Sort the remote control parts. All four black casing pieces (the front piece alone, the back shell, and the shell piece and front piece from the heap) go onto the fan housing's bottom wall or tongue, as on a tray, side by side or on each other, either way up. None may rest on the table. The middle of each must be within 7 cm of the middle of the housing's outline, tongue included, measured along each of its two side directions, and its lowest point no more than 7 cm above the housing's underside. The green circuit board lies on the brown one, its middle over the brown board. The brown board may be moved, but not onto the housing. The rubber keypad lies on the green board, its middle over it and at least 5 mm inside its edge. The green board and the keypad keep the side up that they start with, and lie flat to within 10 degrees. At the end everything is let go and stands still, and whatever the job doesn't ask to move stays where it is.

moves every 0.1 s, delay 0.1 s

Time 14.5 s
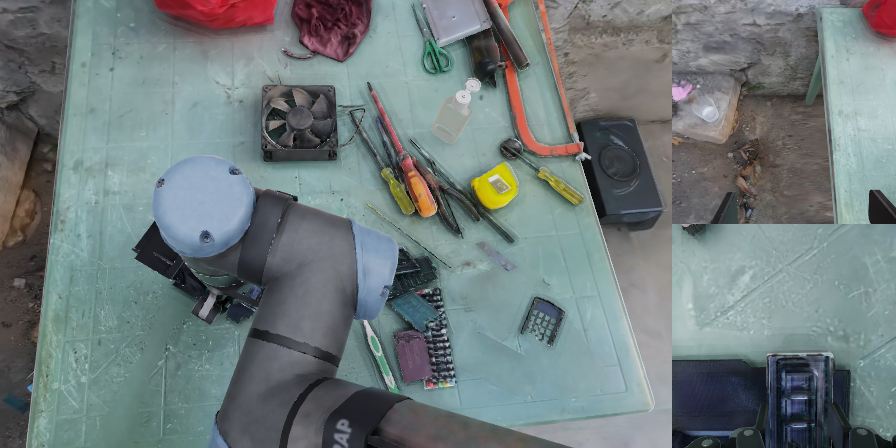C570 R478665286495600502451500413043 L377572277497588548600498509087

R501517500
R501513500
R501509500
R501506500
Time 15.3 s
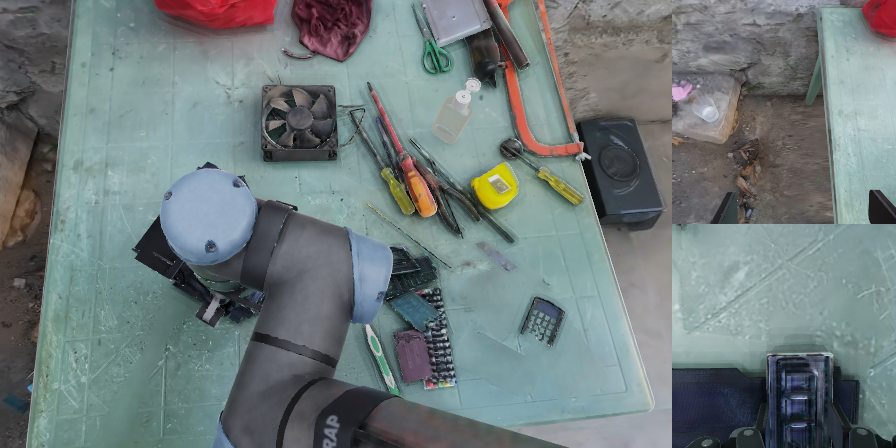C570 R478670286495600502451500413043 L377572277497588548600498509087

R501500500500500500509
hold
hold
hold
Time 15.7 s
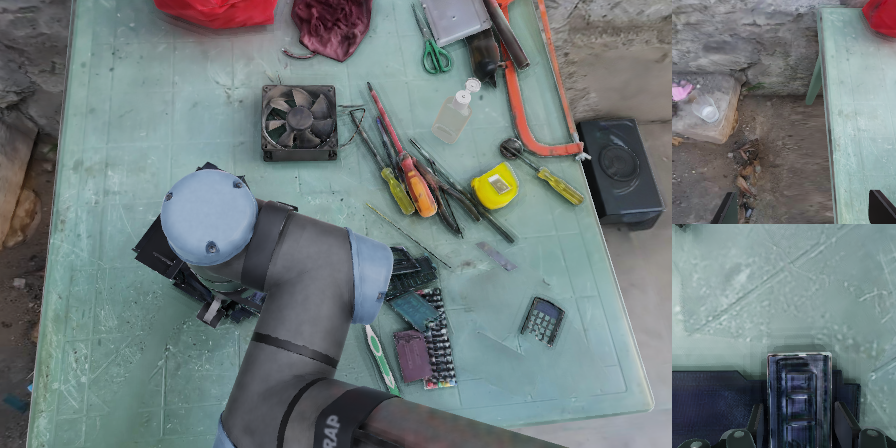C570 R478670285496600502452500412052 L377572277497588548600498509087

hold
R499496500
R500494500
R505487501500498500500
R511481502499495500500
R529475507498489500500
R545471511497483500500
R567473516495476499506
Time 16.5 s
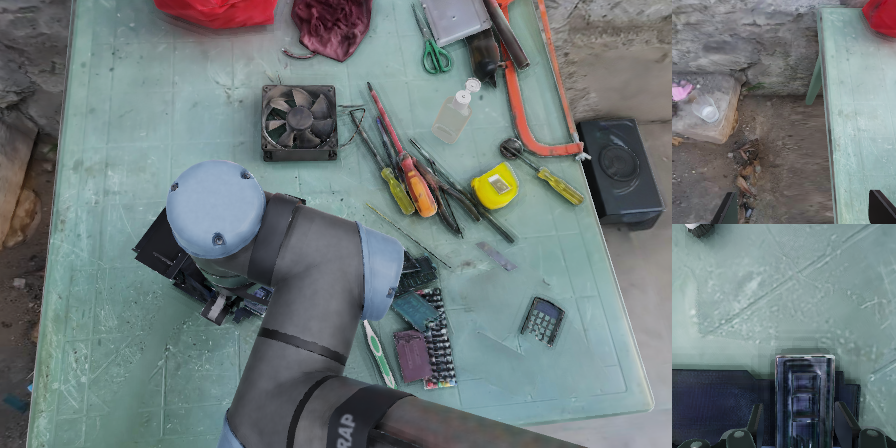C570 R481667286495600502455499411052 L377572277497588548600498509087

R585476520494471499506
R597484523494467499506
R605490524493465499506
R602497523494465498500
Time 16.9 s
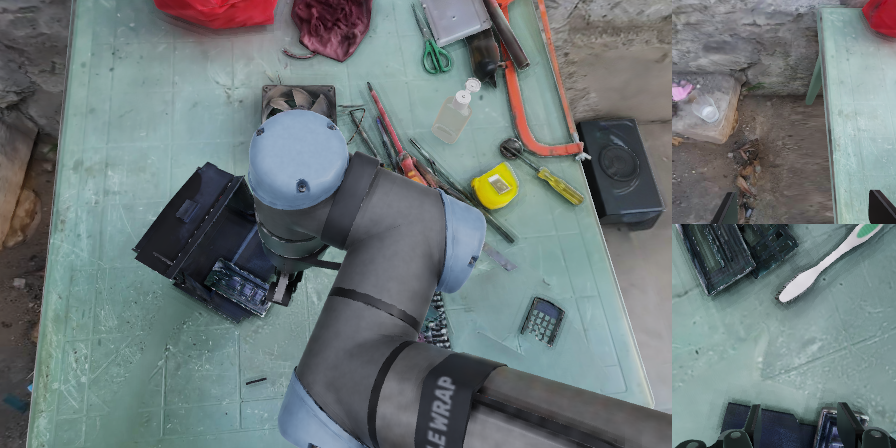C570 R499661291496600496476496403056 L377572277497588548600498509087

R598502522494467498500
R581507517495473498500
R565510513496478498500
R544512507497485499500
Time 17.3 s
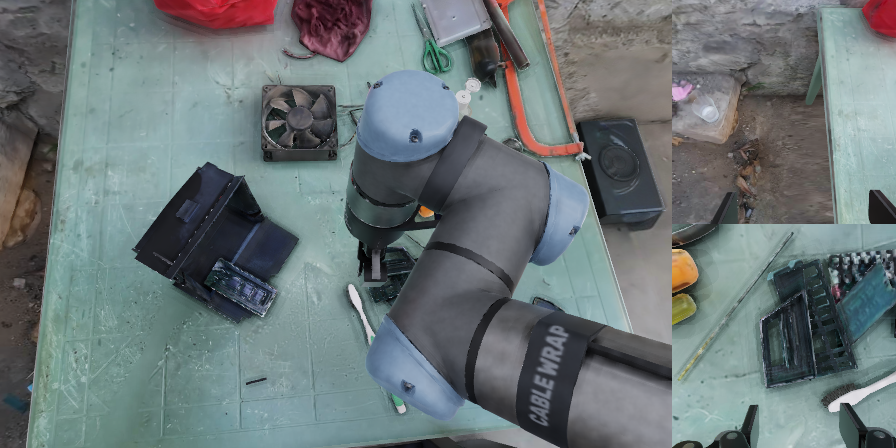C570 R523661296500600491503491400058 L377572277497588548600498509087

R528513504498490499500
R516510501499495500500
R508507501
R504504500
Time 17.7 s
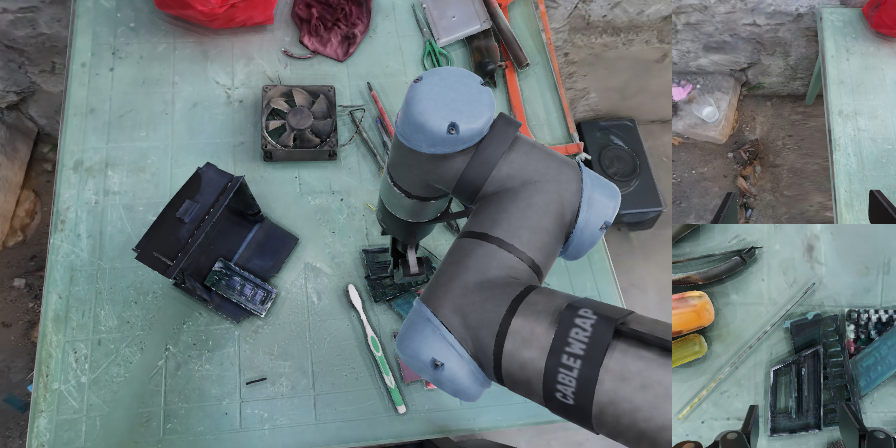C570 R531663297501599489512489401058 L377572277497588548600498509087

R502503500
hold
hold
hold
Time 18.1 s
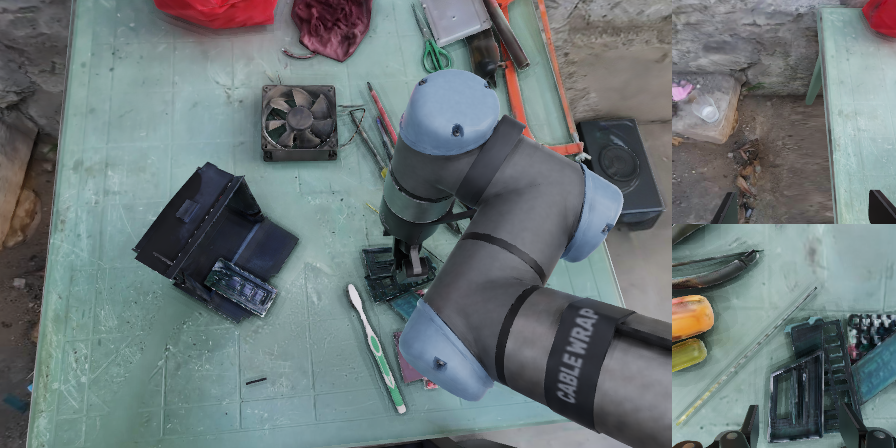C570 R532664297501599489513489401058 L377572277497588548600498509087

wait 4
R500502499
R500504499
R500510498
R500516498
R500519497
R501521497499499500500
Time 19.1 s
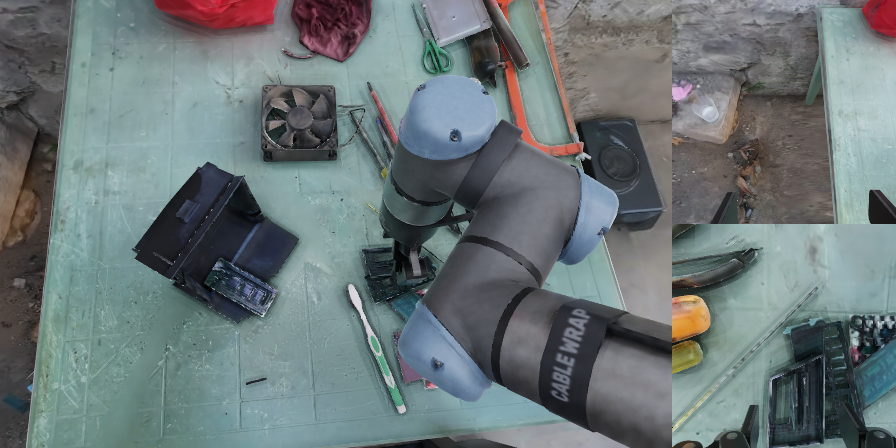C570 R532667297501599489513489401058 L377572277497588548600498509087

R500517498
R500514498
R500509499
R500505499
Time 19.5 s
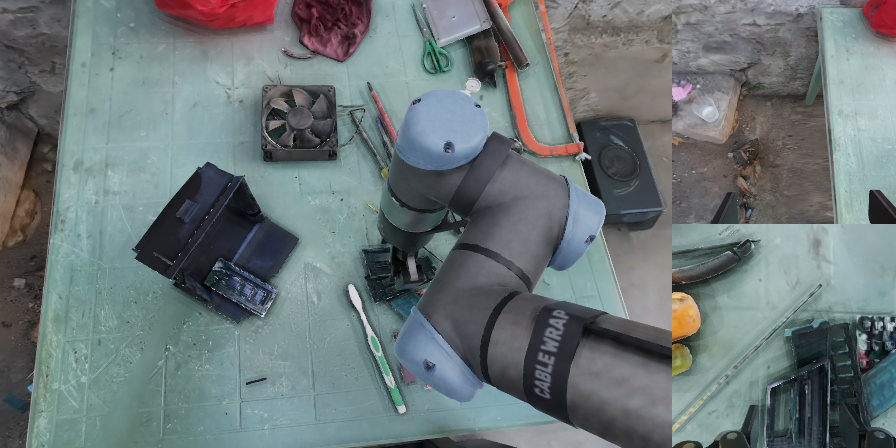C570 R532671296501599489514488402058 L377572277497588548600498509087

R500503500
hold
R500500500500500500474
R500500500501500500474
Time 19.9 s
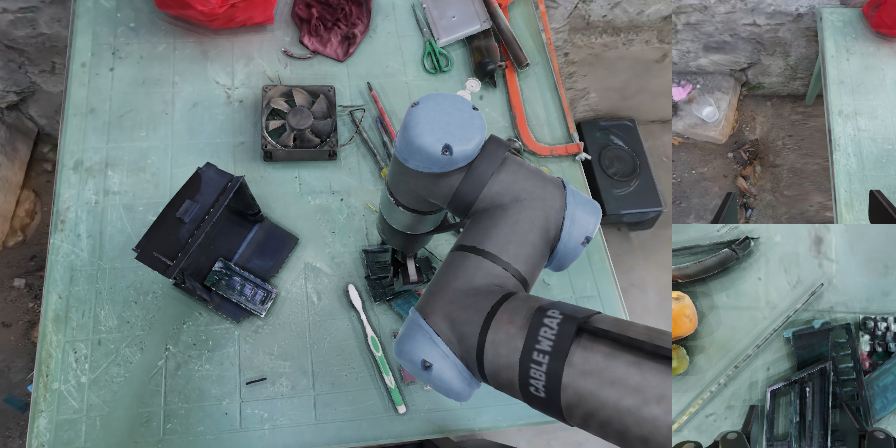C570 R532672296501599488514488402058 L377572277497588548600498509087

R500500500501500500474
hold
R500499500500500500484
R500499500500500500489
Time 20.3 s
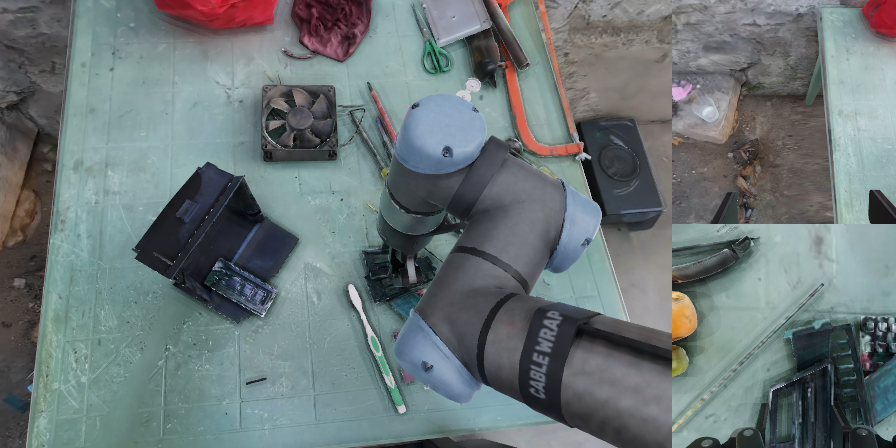C570 R532672296501599489514489402043 L377572277497588548600498509087

R500499500500500500489
R500499500500500500489
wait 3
R500498500
R500495500
R495486500500503500490
R491477501501505501490
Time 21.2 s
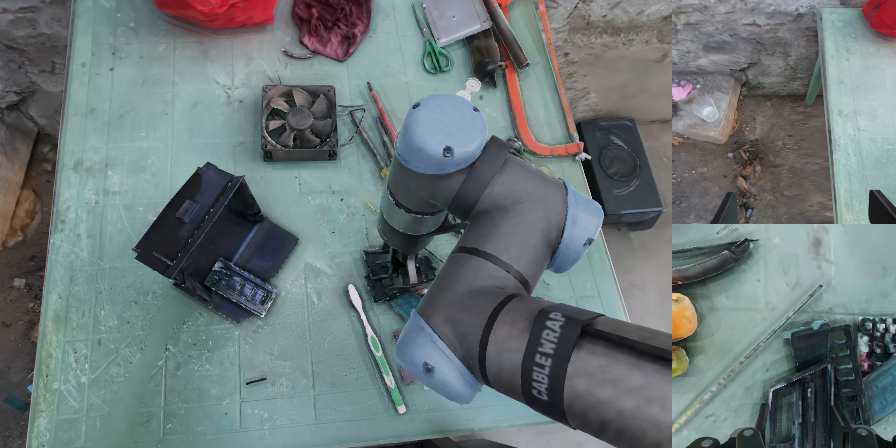C570 R532671296502599489514489402043 L377572277497588548600498509087

R476466502502512501490
R462458502503518502490
R441460504505526502490
R423464505506532502490
